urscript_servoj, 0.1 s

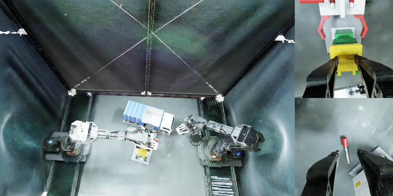R joints -35 -12 48 5 57 -153, 120 -270 74, -8 -1 -100, -45 89 3, 30. L joints -1 24 -14 0 80 -77, -15 7 142, -1 1 -100, -25 -97 0, 30. Camera -218 11 1257, 44 -2 -90, 3 -100 3
servoj([-0.6058, -0.2124, 0.8346, 0.0789, 0.9884, -2.6666]) # right
rq_move(133) # right
servoj([-0.0105, 0.4154, -0.2424, -0.0064, 1.4010, -1.3455]) # left
rq_move(135) # left

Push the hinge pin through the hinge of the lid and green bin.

servoj([-0.5922, -0.1935, 0.8473, 0.0606, 0.9594, -2.7079]) # right
rq_move(138) # right
rq_move(254) # left
